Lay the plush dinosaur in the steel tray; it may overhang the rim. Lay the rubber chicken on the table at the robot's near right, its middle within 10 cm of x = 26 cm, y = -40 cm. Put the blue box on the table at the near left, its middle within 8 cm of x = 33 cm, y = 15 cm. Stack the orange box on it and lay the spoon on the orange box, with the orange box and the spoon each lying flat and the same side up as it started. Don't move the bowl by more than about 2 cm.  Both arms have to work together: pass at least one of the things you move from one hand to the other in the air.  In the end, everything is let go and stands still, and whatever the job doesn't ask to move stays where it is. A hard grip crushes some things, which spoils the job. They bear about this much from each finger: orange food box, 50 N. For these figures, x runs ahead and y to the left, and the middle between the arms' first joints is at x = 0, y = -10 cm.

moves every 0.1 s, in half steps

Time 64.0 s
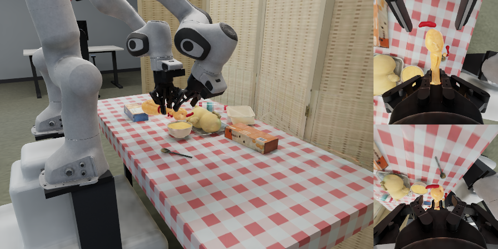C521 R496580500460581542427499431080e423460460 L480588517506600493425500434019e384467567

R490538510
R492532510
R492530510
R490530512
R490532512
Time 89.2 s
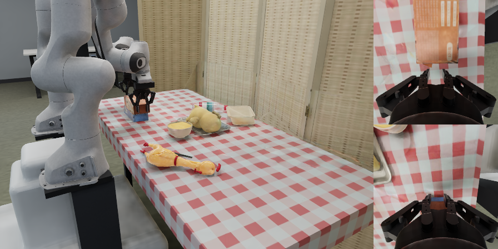C521 R445610588497600508407500464036e421469503 L419610653503600492407500463036e369464595

R500498504 L500496500
hold
hold
hold
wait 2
R504466490498498500500 L496466506
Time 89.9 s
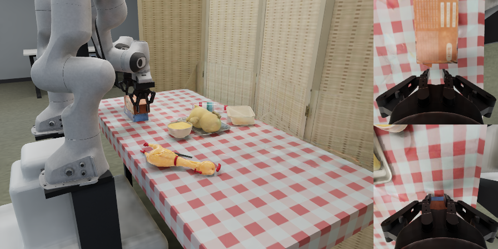C521 R445609589497600508407500464036e421468503 L419609653503600493407500463036e367463594

R508434482498496500500 L494430512
R520430458498490500500 L482414530504500502540
R532436432498486500500 L472408550506500504540
R538458408498480498500 L460422564508500504540
R540478390496478498500 L452440574508500506537
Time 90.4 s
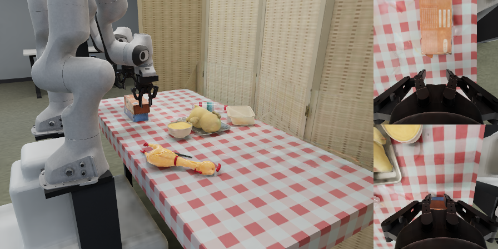C521 R450602584497600507409501459036e421465495 L417596659505600495407502463062e360461588

R536492384496476498500 L448454578508500508528
R532496386496474498500 L450460580506502508519
R532496388498474498500 L452462578506502508510
R532494392500474498500 L454462578506504508500
R532494394502476498500 L464474558504504508500
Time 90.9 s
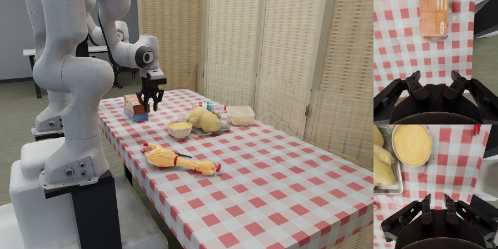C521 R458603567497600504415500447036e422463487 L409589671503600500408503461085e357461588

R532494396502476498500 L476484538502504508500
R532494398502474496500 L486494520500506508500
R530494398502474496500 L490498514500506506500
R530496400504474496500 L492498512500506506500
R528496400504476498500 L492498512500506506500
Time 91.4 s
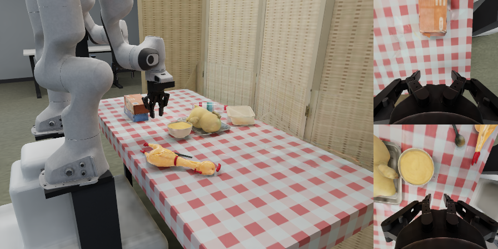C521 R467604551498600502423500436036e423461479 L407587674502600500407502462085e356461588

R528496400504476498500 L492500512500504506500
R528496402504474498500 L494500510
R528496404504474498500 L498504508
R526498404504474498500 L502506504
R526498406504474498500 L502506502
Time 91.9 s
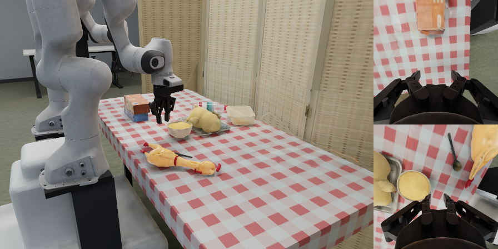C521 R475605534498600501433499426036e423460472 L406587675500600500407500464085e357461588

R524500408504476498500 L502506502
R524500408504476498500
R522500410504474498500
R522500410504474498500
R522500414504474498500
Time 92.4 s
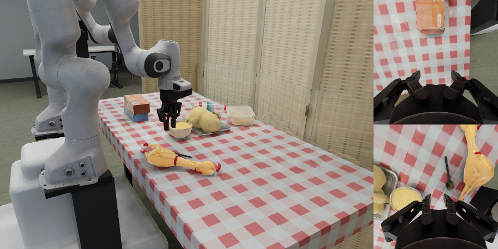C521 R483606518499600499443499418036e423460466 L406587675500600500407500464085e357461589

R508498440504482498500
R506498446504482498500
R502500454504482498500
R504500454504482500500
R500500462506486500500
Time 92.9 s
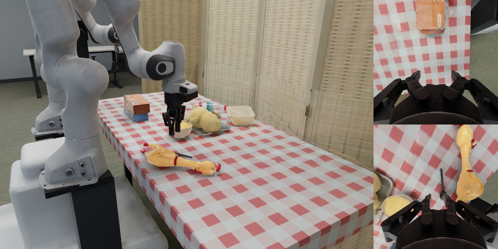C521 R488606507499600498451498413036e423460463 L406587675500600500407500464085e357461589

R498500468506488500500
R494498472504490498500
R494498476504490498500
R492498478504490498500
R492500480506490500500
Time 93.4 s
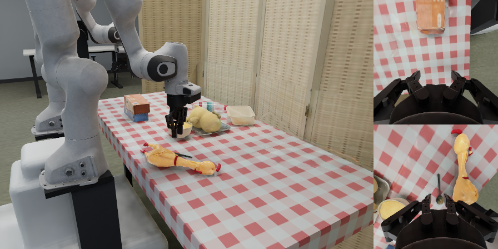C521 R490607503499600497454497411036e423460462 L406587675500600500407500464085e357461589

R492500482506490500500
R492500482506490500500
R490498486506492498500
R490498490506494498500
R486498494504494498500
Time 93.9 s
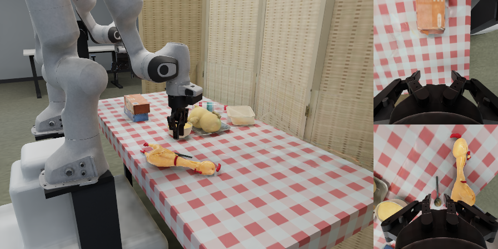C521 R492607500499600498456498410036e423460462 L406587675500600500407500464085e357461589

R484498498504496500500
R484498498506496500500
R484498500506496500500
R484498500506496500500
R484498500504496500500
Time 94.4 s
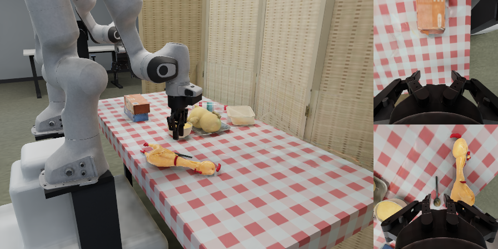C521 R491607499499600498458498409036e423460461 L406587675500600500407500464085e357461589

R486498502
R492498502
hold
hold
hold
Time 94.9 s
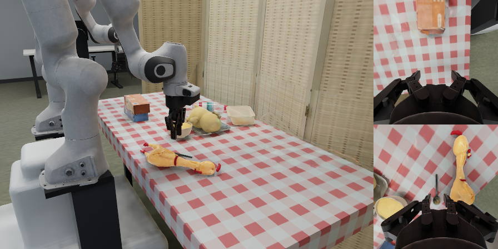C521 R489606500500600500459500409036e421460459 L406587675500600500407500464085e357461589

hold
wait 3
R502524500
R504546500
R502572500
R500588498
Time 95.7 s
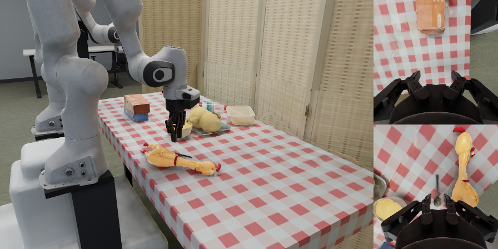C521 R490611500500600502459502409036e425461464 L406587675500600500407500464085e357461589

R502594496
R506590494494500500500
R508568494492498500500
R510552498492498500500
R514538502
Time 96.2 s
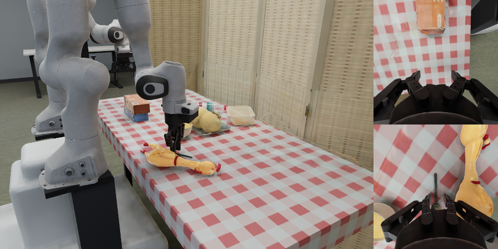C521 R488623499500600501459501409036e435464482 L406587675500600500407500464085e357461589

R514524504
R512516502
R510512502
R508508504
R506508506500502500464
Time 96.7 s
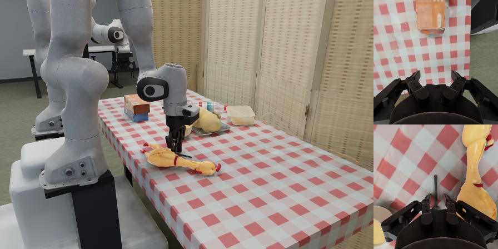C521 R489624499500600500459500409034e437465485 L406587675500600500407500464085e357461589

R504508508500502500464
R502508506500500500468
R502506502500500502477
R502504500500500502486
R502504500500502502493
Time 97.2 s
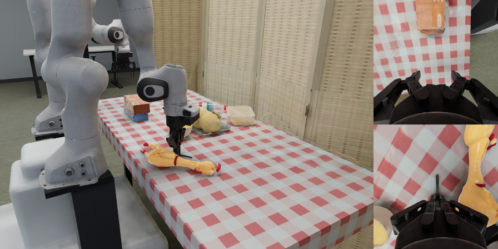C521 R490625500500600500459500409007e437465485 L406587675500600500407500464085e357461589

R502474500500502502493
R500444502498500502493
R496446504
R488452510504504502493e458476418
R480466512506506502493
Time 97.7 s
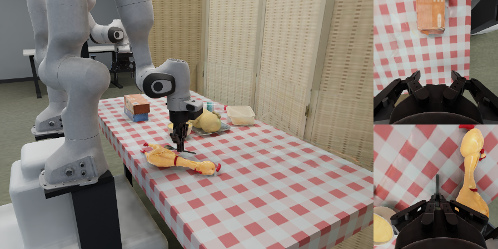C521 R493620499502600498461499408007e435464480 L406587675500600500407500464085e357461589

R474480510506506504493
R470490508502506504493
R470494508502504504493
R472494506502504504493
R478494506
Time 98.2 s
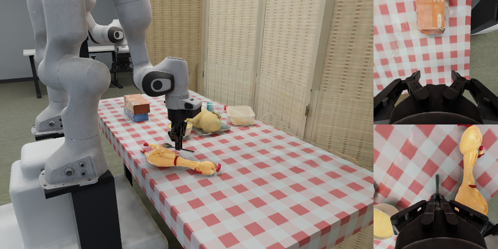C521 R491619499501600499460499408007e433463476 L406587675500600500407500464085e357461589

R486494504
R494494502
hold
hold
hold
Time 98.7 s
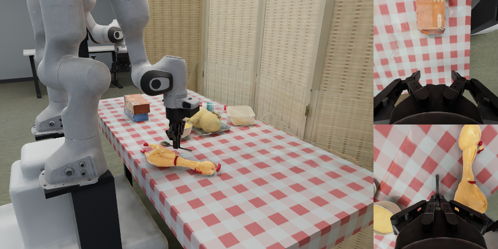C521 R490618500500600501459501409007e432462474 L406587675500600500407500463085e357461589

R502502498
R502504498
R502504498
R502504498
R502502498
R502502498
R502502498
R502502498
R502502498
R504502498
R504502500
R504500500
R504500502
R504500502
R504500502
R498476518500502500493
R490452532500504500493
